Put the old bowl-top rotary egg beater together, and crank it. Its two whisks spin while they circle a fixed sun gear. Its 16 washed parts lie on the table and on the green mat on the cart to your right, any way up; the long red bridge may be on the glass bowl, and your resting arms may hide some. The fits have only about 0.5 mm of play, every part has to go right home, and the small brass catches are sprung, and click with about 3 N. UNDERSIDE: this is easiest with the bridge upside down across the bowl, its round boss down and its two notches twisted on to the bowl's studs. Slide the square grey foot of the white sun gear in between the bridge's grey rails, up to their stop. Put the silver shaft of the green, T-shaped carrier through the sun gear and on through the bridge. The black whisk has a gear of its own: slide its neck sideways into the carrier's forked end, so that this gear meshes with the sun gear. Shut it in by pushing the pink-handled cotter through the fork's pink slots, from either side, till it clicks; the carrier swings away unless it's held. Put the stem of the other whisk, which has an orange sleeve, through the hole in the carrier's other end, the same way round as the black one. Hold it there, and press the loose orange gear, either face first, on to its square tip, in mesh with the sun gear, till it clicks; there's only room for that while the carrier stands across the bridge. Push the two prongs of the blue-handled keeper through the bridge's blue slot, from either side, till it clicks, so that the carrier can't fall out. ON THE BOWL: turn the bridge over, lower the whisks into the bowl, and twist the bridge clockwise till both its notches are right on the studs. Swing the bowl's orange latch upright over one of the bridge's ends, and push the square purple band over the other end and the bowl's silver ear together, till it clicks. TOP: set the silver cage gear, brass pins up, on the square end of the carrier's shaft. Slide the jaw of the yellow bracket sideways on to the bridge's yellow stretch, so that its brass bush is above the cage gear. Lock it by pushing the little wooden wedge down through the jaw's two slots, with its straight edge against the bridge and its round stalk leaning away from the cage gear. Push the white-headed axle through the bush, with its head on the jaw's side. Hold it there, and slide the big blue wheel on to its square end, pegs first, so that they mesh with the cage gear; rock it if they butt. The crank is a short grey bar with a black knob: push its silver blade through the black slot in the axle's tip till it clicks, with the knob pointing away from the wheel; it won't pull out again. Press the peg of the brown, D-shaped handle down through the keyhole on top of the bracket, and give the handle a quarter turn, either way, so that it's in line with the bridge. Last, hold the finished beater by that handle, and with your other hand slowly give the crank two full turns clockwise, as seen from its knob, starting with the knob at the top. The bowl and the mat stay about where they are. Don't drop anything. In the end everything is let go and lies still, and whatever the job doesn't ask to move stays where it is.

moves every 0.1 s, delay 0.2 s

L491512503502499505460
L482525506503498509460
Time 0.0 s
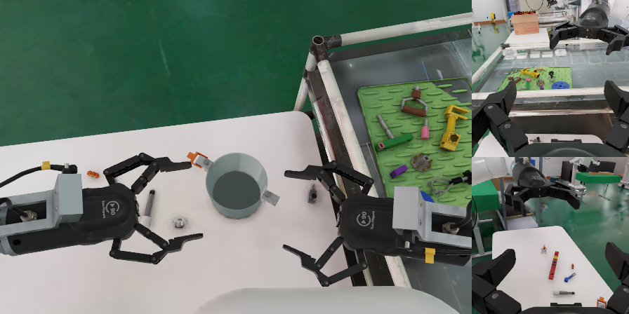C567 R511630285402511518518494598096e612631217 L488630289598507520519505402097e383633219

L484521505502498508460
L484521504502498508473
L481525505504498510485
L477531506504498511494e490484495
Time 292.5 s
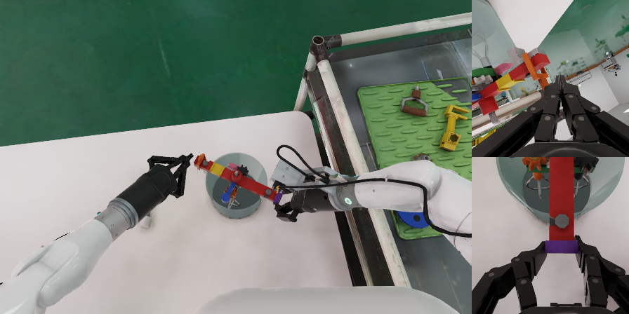C567 R523733320456587521544500590032e584609258 L470721344545551573440457567000e397647223

R490498504
R500500500
R500500500500500500490
hold
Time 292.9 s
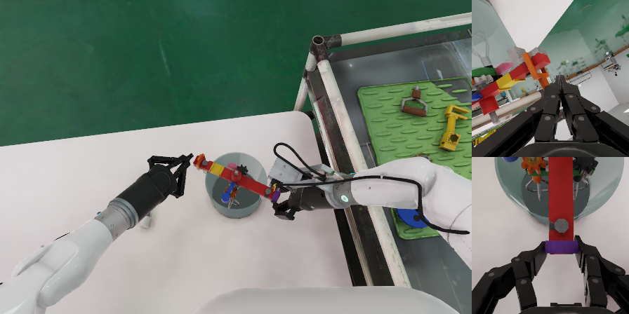C567 R522733321456587521544500590032e582609259 L470721344545551573440456567000e397647223

hold
hold
hold
R498499501500499501490
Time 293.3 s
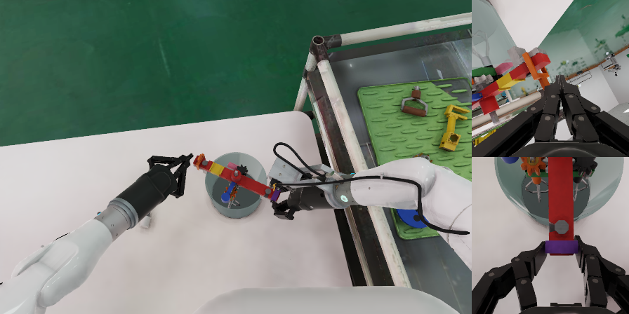C567 R522733321456587522544500590032e582610258 L470721344545551573440456567000e397647223

R496499501
R494498502501500503490
R493498502501499504490
R495498502
R497498501
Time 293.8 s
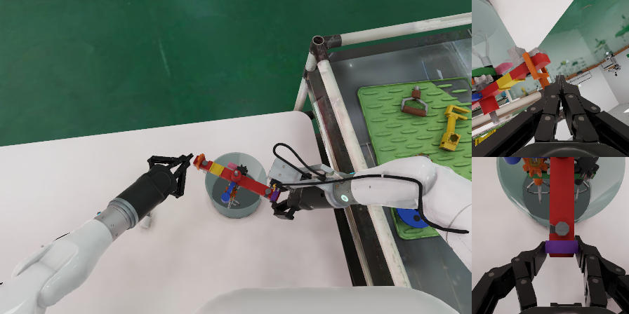C567 R521733322454586521542500591032e582611258 L470721344545551573440456567000e397647223

R497498501
R497498501
R497498501
R497499501
R498499501
R498499501
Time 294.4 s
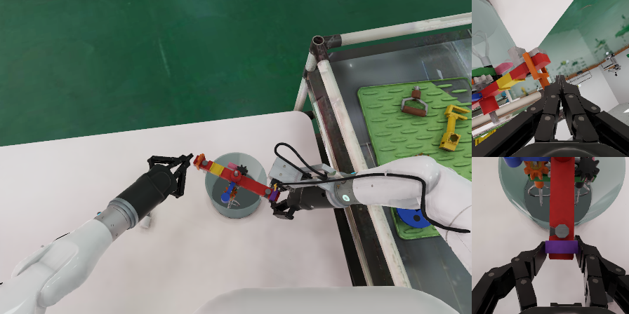C567 R521733322453586521542501591032e582612258 L470721344545551573440456567000e397647223

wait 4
R500499501500500500514
R500499501500500500513
R500499501500500500511
R504503498
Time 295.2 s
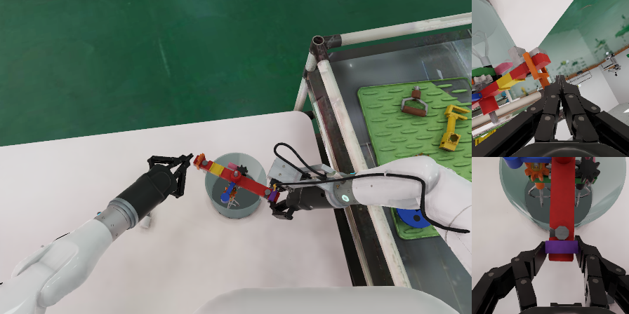C567 R519732322451585521543502591041e582612258 L470721344545551573440456567000e397647223

R505504497
R504503497
R502502498
R505495497
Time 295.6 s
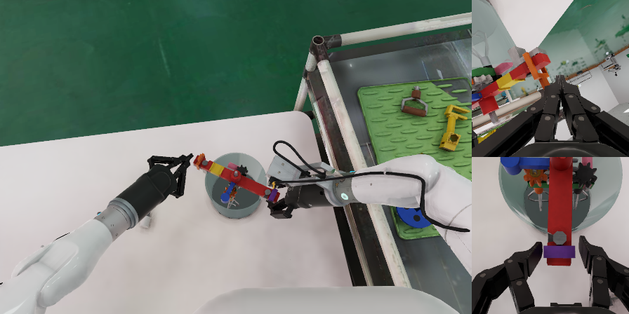C567 R520732322452585521542501591043e582612258 L470721344545551573440456567000e397647223

R508489496
R510485498
R511484499
R507490500
